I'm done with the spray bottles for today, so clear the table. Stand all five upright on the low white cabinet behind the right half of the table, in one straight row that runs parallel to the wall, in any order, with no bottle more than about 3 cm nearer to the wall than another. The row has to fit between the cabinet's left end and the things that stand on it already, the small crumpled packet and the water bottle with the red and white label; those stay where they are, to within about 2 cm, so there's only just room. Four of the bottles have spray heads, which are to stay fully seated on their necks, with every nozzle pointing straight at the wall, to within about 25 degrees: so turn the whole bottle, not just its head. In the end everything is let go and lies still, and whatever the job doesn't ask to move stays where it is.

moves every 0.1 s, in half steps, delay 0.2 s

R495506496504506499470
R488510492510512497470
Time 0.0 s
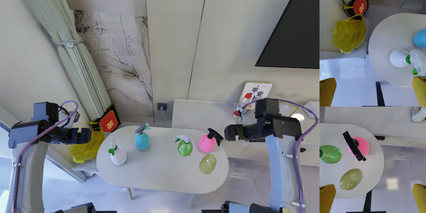C548 R586645336502591542600499498086 L408643333496588548600502506093

R474526485520524496485
R460528480534536495500
R455534478544550494500
R458536486551562494500
R464540494555572493500
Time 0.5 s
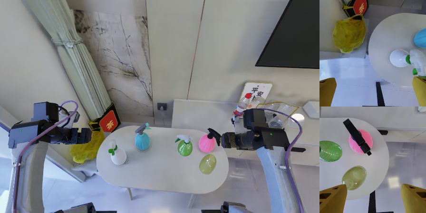C548 R576658329508588546599497488064 L408643333496588548600502506093

R469542498556578492500
R482538498549576487500
R492534497544572483500
R505512504539562490500
R511496504535550497500
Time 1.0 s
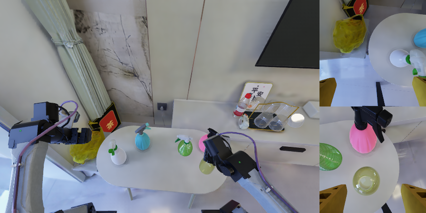C548 R564672325531577556591492460064 L408643333496588548600502506093

R520484503528536499500
R523480500520522498500
R520484498512514496500
R518488496509508492500
R518488496507506492500
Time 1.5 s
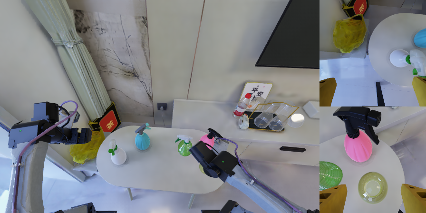C548 R564672326539572558584499445064 L408643333496588548600502506093

R516488495505506491500
R516490495505504491500
R516490495503504491500
R516490495503504491500
R516490495503504491500
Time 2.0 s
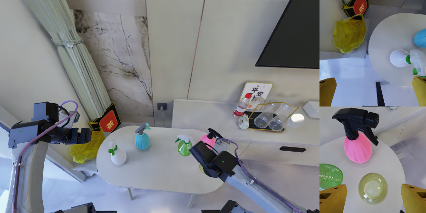C548 R565672326539571558583500444064 L408643333496588548600502506093

R516490495503504491500
R516490497505504491500
R516490497505504491500
R516490497503504491500
R516490495503504491500
R516490495503504491500
R516490495503504491500
R516490495503504491500
R516490497503504491500
R514490496503504491500
R514490496503504491500
R516490497503504491500
R514490496503502491500
R514490496503502491500
R514490496503502491500
R510502501505502491500
R505514504507502492500
R502528507504502493500
R495534513506502496500
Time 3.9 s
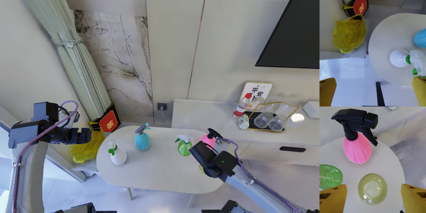C548 R565674326541571558583498444064 L408643333496588548600502506093

R494530517507502498500
R494526517509502499500
R495514515509502499500
R497506514509502499500
R499500510507502498460
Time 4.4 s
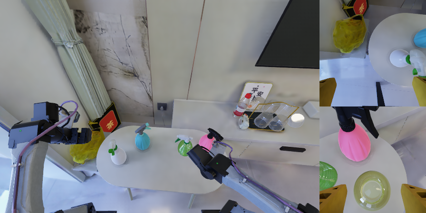C548 R564680327541570558583498444064 L408643333496588548600502506093

R502498507507502498460
R502496505506502496460
R504498506506502496475
R504496506504502495477
R505496504504502495477
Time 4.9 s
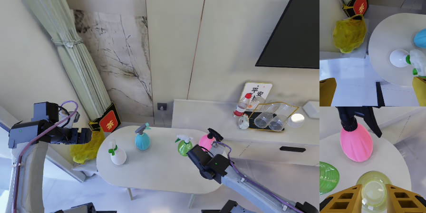C548 R564681327540570559583499444024 L408643333496588548600502506093

R505496504504502495478
R512470502505502498490
R519444500506502500490
R553432505508498501490
R583424510508492501490
R623438510508484496490
R634456516507472492490
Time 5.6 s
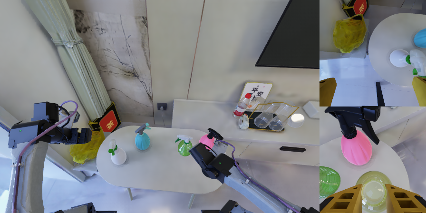C548 R571674328542569560581502441023 L408643333496588548600502506093

R636482528499462489490
R625492543495450490490
R615470571504440489490
R610452593513434487490
R565440645521430488490
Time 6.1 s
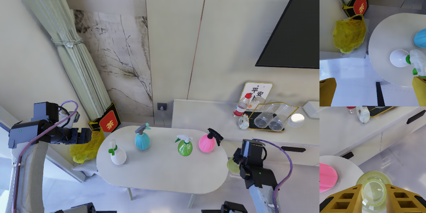C548 R608673326544572554578499438023 L408643333496588548600502506093

R526420691530430487490
R496420714532436486490
R498424711532450488490
R505432701529460489490
R509438696527466490490
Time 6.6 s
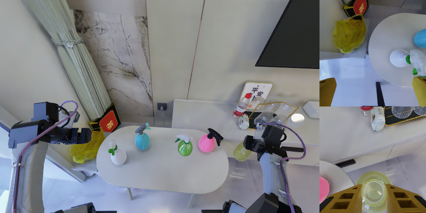C548 R617674356522574564594500467023 L408643333496588548600502506093

R508448687523468493490
R502456680518468498490
R502464678516470497490
R501470676513470498490
R511504635511476499490
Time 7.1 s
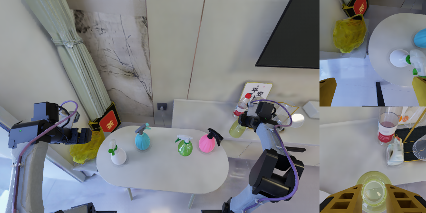C548 R622671392515570570598499480023 L408643333496588548600502506093

R521532598508484501490
R512548546503488503490
R503536528503490503490
R499502523508490501490
R499486521511492499490
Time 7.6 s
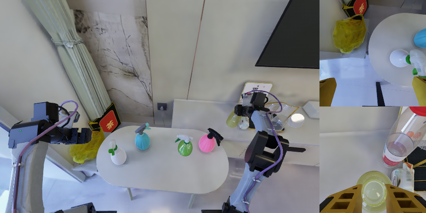C548 R624681404510572569599500485023 L408643333496588548600502506093

R499486521513492500490
R499486521512492502490
R499486521512492502490
R499486521513492500490
R499486521511492499490
R499486521511492499490
R499486521511492499490
R499486521513492500490
R499486521512492502490
R500486519510492501490
R500488517508494501490
R502490518508494501490
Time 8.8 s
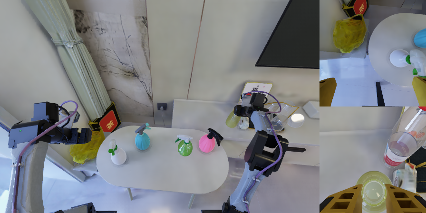C548 R623680405509571570599500487023 L408643333496588548600502506093

R502488518509496499490
R502488518509496499490
R503486516509496499490
R502486518509496499490
R503486516509496499490
R503486516509496499490
R503486516509496499490
R503486516509496499490
R502486518509496499490
R503486516508496501490
R504488514508496501490
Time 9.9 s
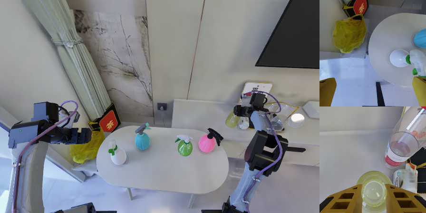C548 R623680405509571570599500487023 L408643333496588548600502506093

R502486511506496500490
R505484510507498498490
R505486510507498498490
R505486510506498500490
R504486508
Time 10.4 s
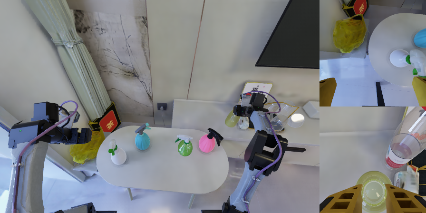C548 R623681406508570571599501488023 L408643333496588548600502506093

R504488508
R504488508
R504488508
R509502505
R513518505504500499490
R516528503
R513542500
R506546496497500503490
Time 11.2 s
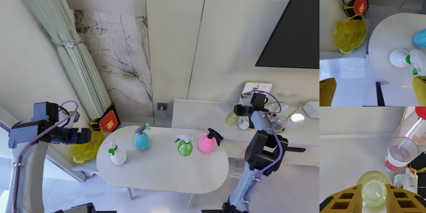C548 R625680407509568573599500488023 L408644333496588548600502506093

R501540496
R499528496497500501538
R499520496497500501538
R498520495497500501529
R498520493
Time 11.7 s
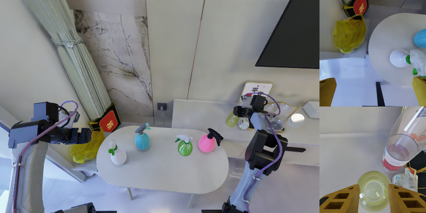C548 R626683407509568573599500488059 L408644333496588548600502506093

R498520493
R496522492
R496522492
R490496480
R486470468
R469440449495496502500
R452408431495492502500
R422374414491482501500
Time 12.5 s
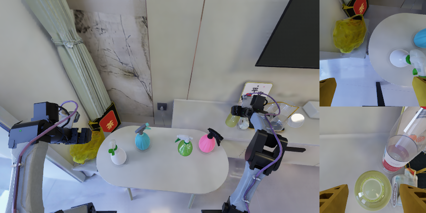C548 R625682406508569572599500488060 L408644333496588548600502506093

R396356407487472500500
R378388395475462500500
R361420387464456500500
R360456372454454497500
R366476359449456493500
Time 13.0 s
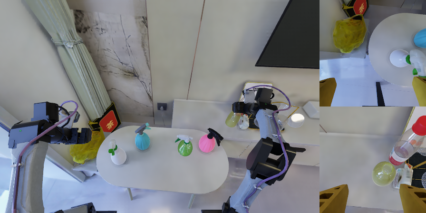C548 R609660393499573568600497505060 L408644333496588548600502506093

R373478353451456489500
R376472350452456486500
R382482345451456483500
R386496340450458481500
R401516356453462484500
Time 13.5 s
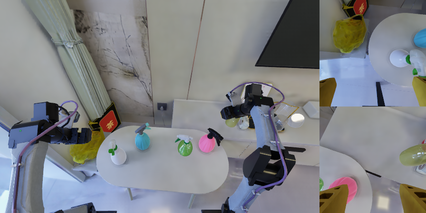C548 R584658373486588545594497535060 L408644333496588548600502506093

R418530375458468486500
R451534401466480488500
R476528422472490490500
R495510439480496491500
R501502448486498493500
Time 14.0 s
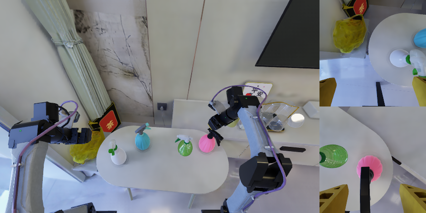C548 R570662361483595528586500551060 L408644333496588548600502506093

R502500450486498493500
R500500451487498494500
R500500451487498494500
R500500451487498494500
R500500451487498494500
R500500449487500494500
R500500449487500494500
R500498456489500496500
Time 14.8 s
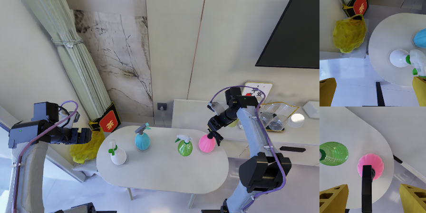C548 R571663360485595527586499552060 L408644333496588548600502506093

R500496462491500497500
R500498464491500497500
R500498464491500497500
R500498464491500497500
R500498464491500497500
R500498464491500497500
R500496468492500497500
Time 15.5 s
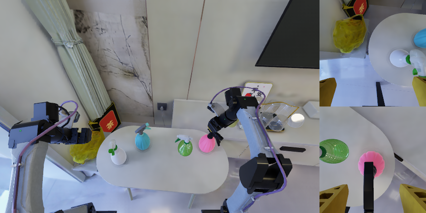C548 R571663359485596525586499552060 L408644333496588548600502506093

R501498479494500498500
R499500489
R500504494
R499504496
R501504498
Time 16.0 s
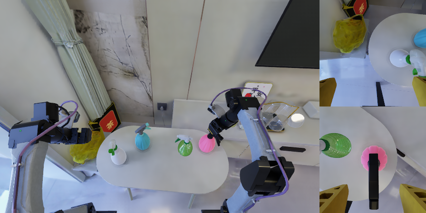C548 R571662356486596523585500552060 L408644333496588548600502506093

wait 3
R501522504489502494500
R501542509480502489500
R501564511470502483500
R503580516463504479500
R505576516467506480500
R509562511470506481500
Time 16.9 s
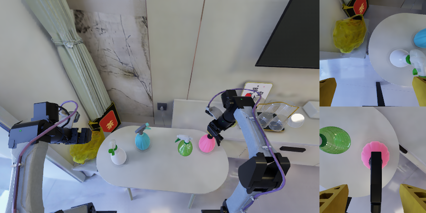C548 R569670356493599510584501554060 L408644333496588548600502506093

R509540510480508485500
R508528509485506488500
R506520506490506492460
R504516506491506495460
R504514508492506497460
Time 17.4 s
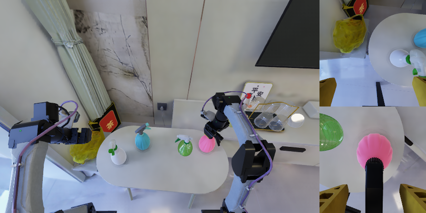C548 R570676356500600501584499554031 L408644333496588548600502506093

R502514507492506497479
R502514507494504498485
R502514507494504498485
R502514507494504498485
R509490499498500499490
R514466490503496499490
R522464474498482499490
R527462458496468499490
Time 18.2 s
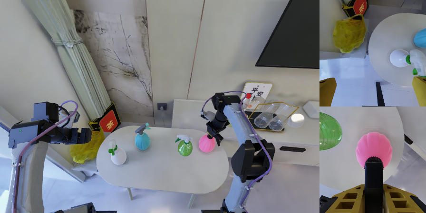C548 R570676355501600500584500555016 L408644333496588548600502506093

R528468461501454498490
R526476467505444498490
R522490465501438496490
R521498469499434496490
R522500472499432496490
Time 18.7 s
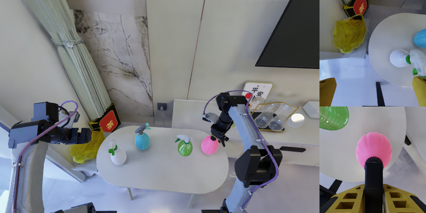C548 R574671347501600501564499577016 L408644333496588548600502506093

R524498472501432496490
R524496474503432497490
R521496476505432498490
R515498480505430498490
R512502485505428498490
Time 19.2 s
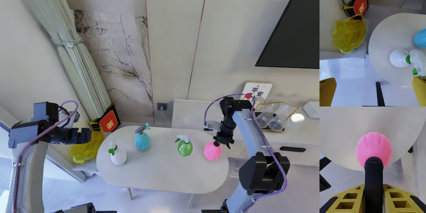C548 R576671340501600499531500595016 L408644333496588548600502506093

R509504492504428499490
R508508494503430499490
R510508497500438500490
R510510497500444500490
R508506501502460501490
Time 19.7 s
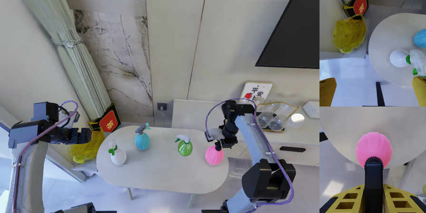C548 R578672335501600499489501599016 L408644333496588548600502506093

R508504503502472501490
R508498507504484499490
R508498507504492499490
R508498507
R508498507
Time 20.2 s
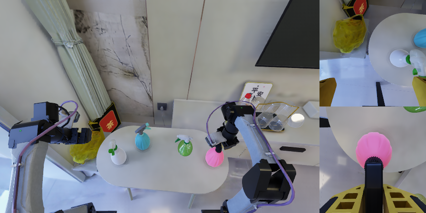C548 R578673334500600498470502595016 L408644333496588548600502506093

R508500507
R508500507
R508500507
R509500505
R509500505
R507500504
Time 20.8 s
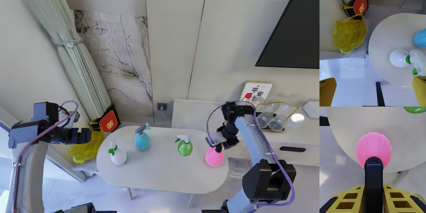C548 R578673335500600499469501595016 L408644333496588548600502506093

R505498504
R505498504
R505498504
R505498504
R505498504
R503498503
R503498503
R501498503
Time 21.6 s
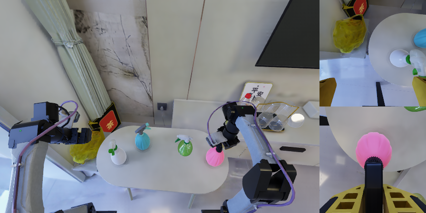C548 R579673335500600499470501595016 L408644333496588548600502506093

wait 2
R499508502
R499518502
R500522500
R499520502
R501512504502500501540
R501506504502500501540
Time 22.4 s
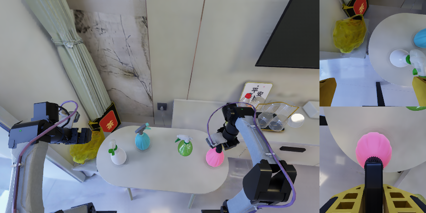C548 R579676335500600500470500595022 L408644333496588548600502506093

R499504502502500501536
R500504500500500500509
R501506498498500499505
R501506498
R499506497
